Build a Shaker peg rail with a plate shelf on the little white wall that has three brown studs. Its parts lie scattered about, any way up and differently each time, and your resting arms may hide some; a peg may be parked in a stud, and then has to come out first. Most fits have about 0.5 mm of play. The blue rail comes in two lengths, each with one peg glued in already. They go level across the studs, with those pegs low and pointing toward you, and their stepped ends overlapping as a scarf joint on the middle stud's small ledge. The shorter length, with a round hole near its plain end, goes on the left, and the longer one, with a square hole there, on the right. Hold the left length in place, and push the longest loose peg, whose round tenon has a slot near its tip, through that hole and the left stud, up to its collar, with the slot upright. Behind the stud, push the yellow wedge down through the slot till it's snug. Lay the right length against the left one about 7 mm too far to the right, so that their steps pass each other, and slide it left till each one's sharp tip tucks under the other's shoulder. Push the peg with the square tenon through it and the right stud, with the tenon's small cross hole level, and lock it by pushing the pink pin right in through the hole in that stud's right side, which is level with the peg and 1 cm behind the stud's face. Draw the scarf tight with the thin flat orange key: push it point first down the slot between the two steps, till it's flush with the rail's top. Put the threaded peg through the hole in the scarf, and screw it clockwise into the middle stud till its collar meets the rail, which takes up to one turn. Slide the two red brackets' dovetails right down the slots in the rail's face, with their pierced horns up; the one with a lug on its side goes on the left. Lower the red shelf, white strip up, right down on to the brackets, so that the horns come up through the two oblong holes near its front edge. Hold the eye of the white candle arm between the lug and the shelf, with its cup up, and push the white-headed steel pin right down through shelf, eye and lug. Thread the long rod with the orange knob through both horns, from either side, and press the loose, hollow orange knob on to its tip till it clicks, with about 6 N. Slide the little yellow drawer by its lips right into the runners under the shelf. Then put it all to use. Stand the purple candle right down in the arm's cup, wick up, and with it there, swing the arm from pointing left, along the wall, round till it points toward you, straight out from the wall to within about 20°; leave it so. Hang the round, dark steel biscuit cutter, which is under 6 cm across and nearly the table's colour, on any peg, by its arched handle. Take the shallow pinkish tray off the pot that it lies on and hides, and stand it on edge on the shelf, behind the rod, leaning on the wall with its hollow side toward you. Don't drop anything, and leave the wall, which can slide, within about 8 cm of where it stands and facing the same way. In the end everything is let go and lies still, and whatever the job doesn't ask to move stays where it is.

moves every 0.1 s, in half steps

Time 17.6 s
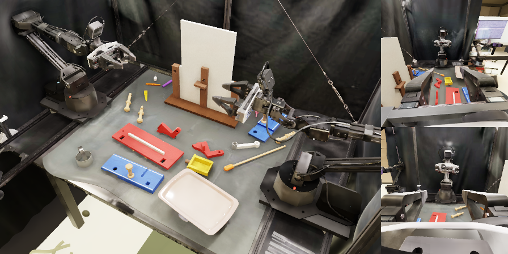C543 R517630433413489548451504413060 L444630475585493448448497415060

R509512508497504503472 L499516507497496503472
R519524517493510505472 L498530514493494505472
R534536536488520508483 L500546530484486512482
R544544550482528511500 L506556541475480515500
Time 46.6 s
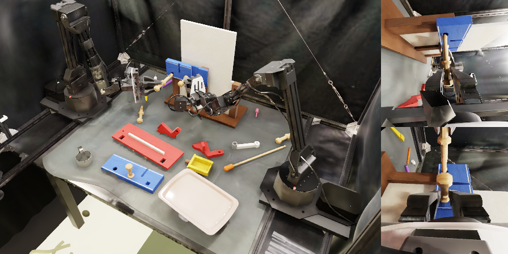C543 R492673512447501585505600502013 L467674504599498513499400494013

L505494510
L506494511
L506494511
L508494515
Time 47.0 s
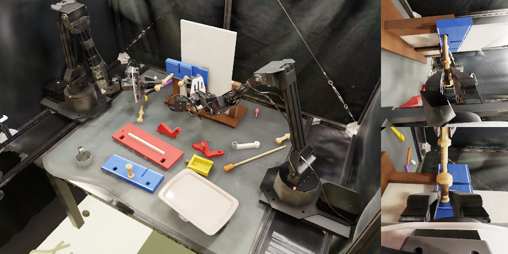C543 R492673512447501585505600502013 L468674505599498513499400494013

L508494515
L508494518
L510496519
L508498521496496502490
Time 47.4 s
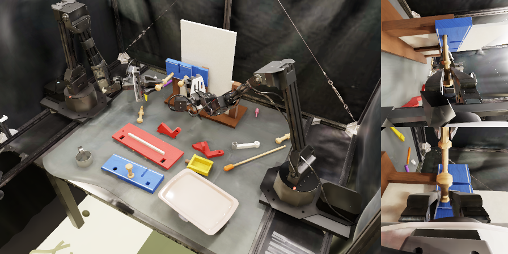C543 R492673512447501585505600502013 L468674505599498511499400493013

L510498525496494502490
L508496526494492500490
L505496521496494499490
L504498520496494499490
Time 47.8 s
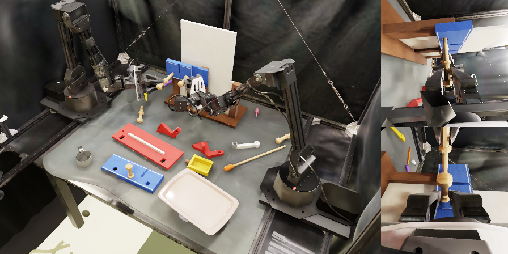C543 R492673512447502585506600502013 L469674507599499512499400493012

L503498521496494499490
L504500525496494499490
L507500531497494500490
L507498531497494500490
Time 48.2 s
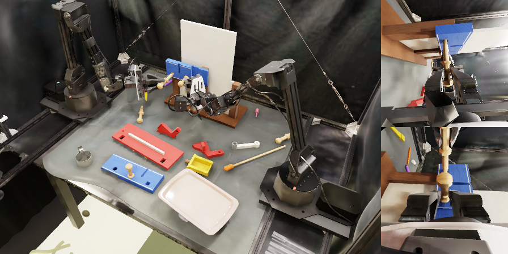C543 R492673512447502585506600502013 L470674508599498512499400494012

L507498531497494500490
L507500531496494499490
L506500529496494499490
L507500531496492499490
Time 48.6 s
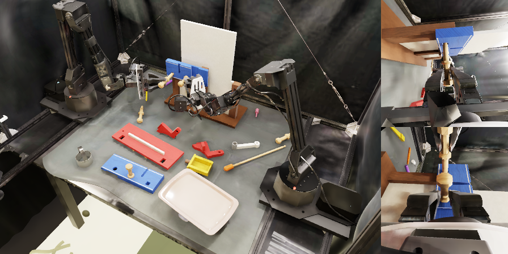C543 R492673512447502585506600502013 L471674509599498511499400494013

L509500535497492500490
L500500500500500500490
hold
hold
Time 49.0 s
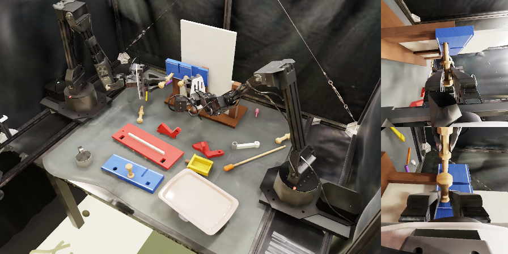C543 R492673512447501585506600502013 L471674509599498510499400494013

L502500507
L500502506
R499500499500500500514 L500502506
R500500500500500500512 L502500504
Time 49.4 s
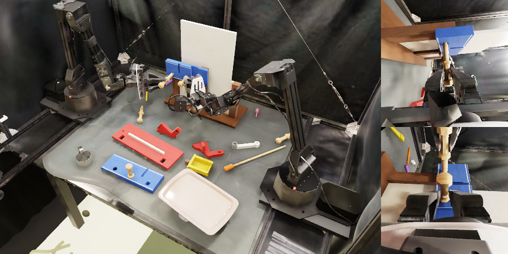C543 R492672512447501585505600502019 L471674509599498511499400494013

R500500500500500500509
R497502497 L502498504
R500504492
R503506484
R507506480
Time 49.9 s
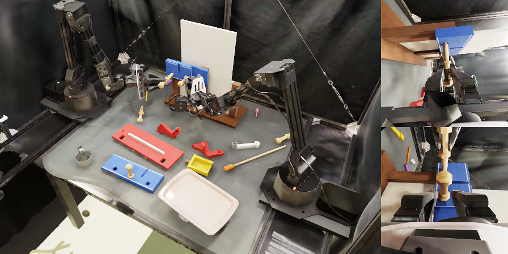C543 R493673511448501585505600502024 L471674509599498511499400494013

R509502475
R514498464
R519500452
R519494452
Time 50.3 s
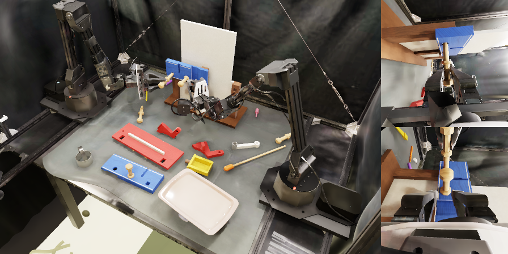C543 R496673506448501585506600502024 L471674509599498511499400494013

R516492455
R510490471
R503498481
R501500490
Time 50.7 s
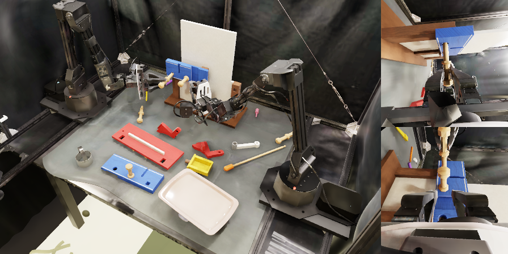C543 R497672503448501585506600503024 L471674509599498511499400494012

R500502492
R497500492
R497500492
R497500492
R500502494
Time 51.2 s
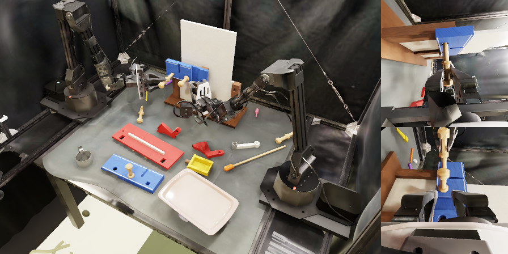C543 R497672502447501585505600502024 L471674509599498511499400494012

hold
hold
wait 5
L497498503500502500490
L494498503
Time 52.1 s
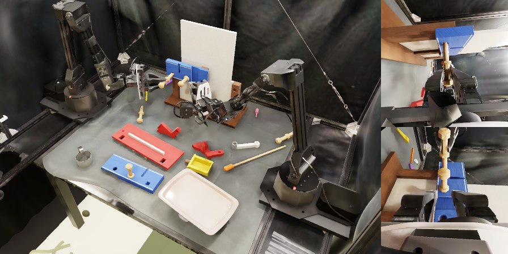C543 R497672502447501585505600502024 L471674509599498510499400494012

L490498502499502501490
L489498501497504503490
L489500501
L490498502
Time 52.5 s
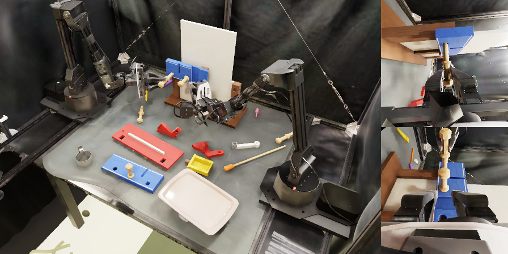C543 R497672502447501585505600502024 L471673510600500509500400495012

L492498500
L492498500
L493498502
L495498506500498497490
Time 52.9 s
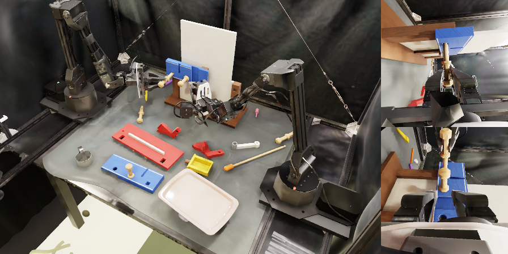C543 R497672502447501585505600502024 L471673510600500509500400495012

L496498507
L495500509
L495500512
L496502513
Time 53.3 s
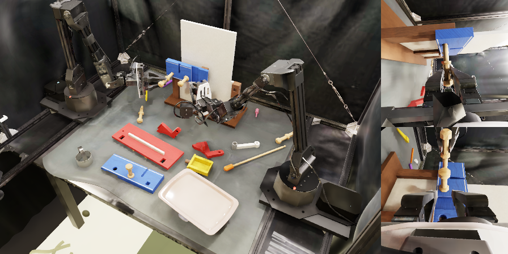C543 R497672502447501585505600502024 L471673510600499509500400495012

L498502517
L501502520
L502502518
L503500521
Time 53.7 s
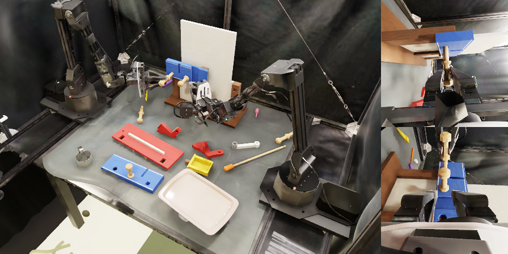C543 R497672502447501585505600502024 L472673512600499508500400495012

L504500522
L504500522
L504500522
L504500522
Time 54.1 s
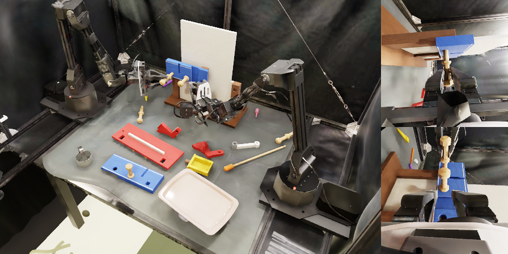C543 R497672502447501585505600502024 L472673513600499508500400495012

L505500521
L504502522
L505500524
L505500521
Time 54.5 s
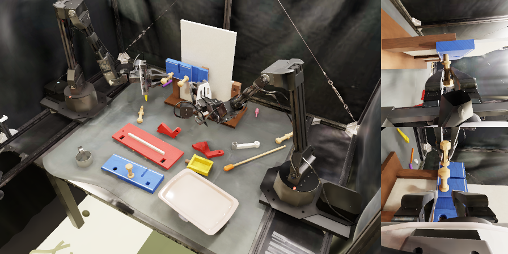C543 R497672502447501585505600502024 L474673516600499508500400494012

L504502522
L505502524
L503500521
L502500518
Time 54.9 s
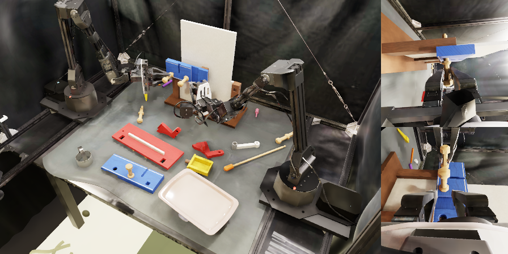C543 R497672502447501585505600502024 L475673518600499508500400494012

L502500518
L504500520
L504500520
L502502518
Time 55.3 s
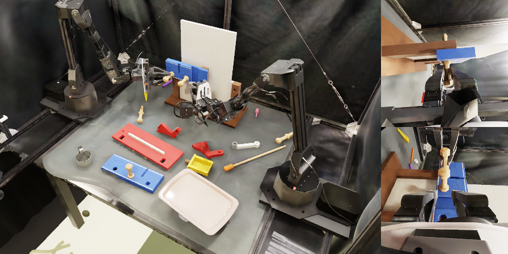C543 R497672502447501585505600502024 L476673519600499508500400494012

L504502520
L502500518
L502500518
L502500518499494501490
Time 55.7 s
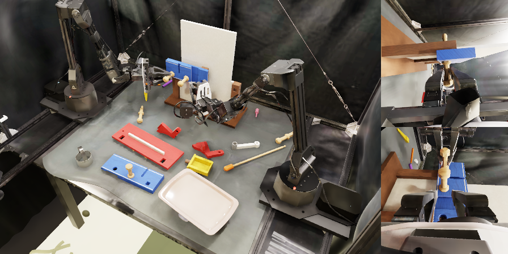C543 R497672502447501585505600502024 L476673519600499507500400494012

L502500518499494501490
L502500518497494500490
L501500517499494499490
L501500517499494499490
L501500517499494499490
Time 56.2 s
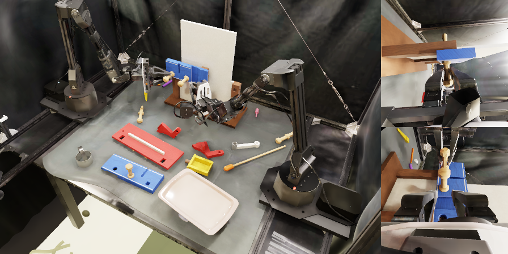C543 R497672502447501585505600502024 L476673519600500507500400494012

L501502517500494500490
L501500517500494500490
L501500517497494500490
L501500517499494499490
R506504497494498500500 L501500511500496500514
R514506494487498502500 L502502504499500501512
R526506486479500505500 L502502504500500500509
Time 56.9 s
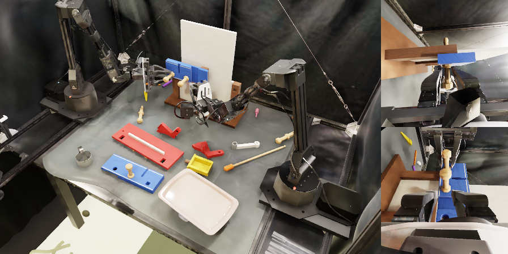C543 R498673500446505584504600497024 L476674521600500509501400495022

R537504482472500507500 L501500490
R547504472462500512500 L494500489
R552502463455502514500 L485500489
R553500451450502517500 L478502488
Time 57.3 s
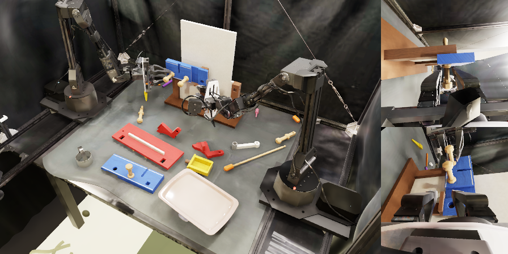C543 R505673494445520581496596474024 L475674521600500509500400495023

R551498441447502520500 L474502487
R547498432446504521500 L457502485500504503500
R547498427443506521500 L441502482
R550498421440508522500 L443508492502500507500
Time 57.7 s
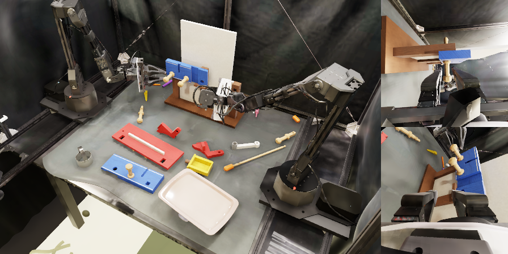C543 R512672482442537572481580444024 L468674521600501510501400495023

R554498419440512519500 L450512501503496511500
R561496415441518517500 L457522523505490524500
R563496409440520516500 L460532539506484535500
R570494407440526516500 L468540557504480549500
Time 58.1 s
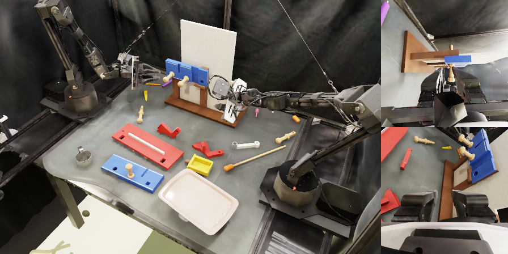C543 R522669466442553562464552422024 L462677527597515519517402493023

R577494405443530513500 L473544562499480558500
R580494411448532507500 L478544563492484566500
R580492414451532504500 L480542558487490571500
R571494424455532500500 L465538544480496576500
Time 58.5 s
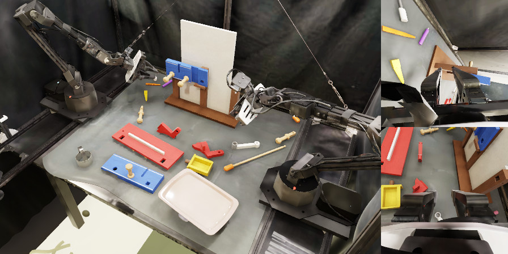C543 R536666449449566554445523420024 L457684539580554527555417502023

R562490432457532497500 L452532532474502579500
R544486448466526496500 L436522515466508580500
R533484457471520496500 L428512502459510579500
R522488469477514496500 L441508500454514575500
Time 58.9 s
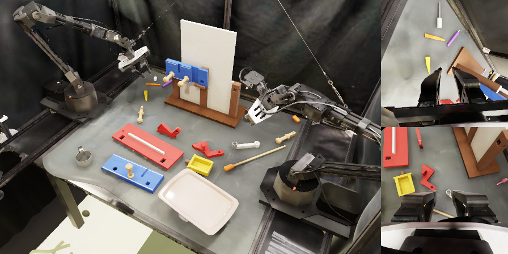C543 R545664439457577548431507428024 L446687543546588510587453514023

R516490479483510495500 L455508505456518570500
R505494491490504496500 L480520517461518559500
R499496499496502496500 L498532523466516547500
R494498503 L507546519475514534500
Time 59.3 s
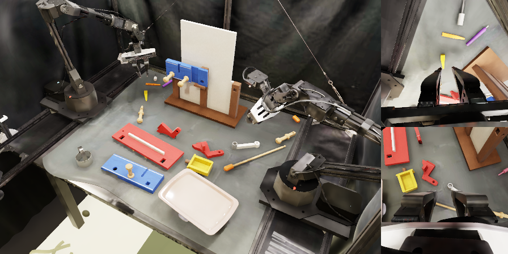C543 R547663437459579546428504430024 L443690546516598486598486513023

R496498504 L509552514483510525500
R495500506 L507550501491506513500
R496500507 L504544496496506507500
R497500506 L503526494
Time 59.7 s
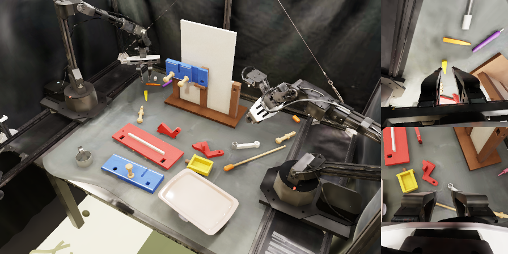C543 R546662437460579545429504430024 L445698548505597478599497511023

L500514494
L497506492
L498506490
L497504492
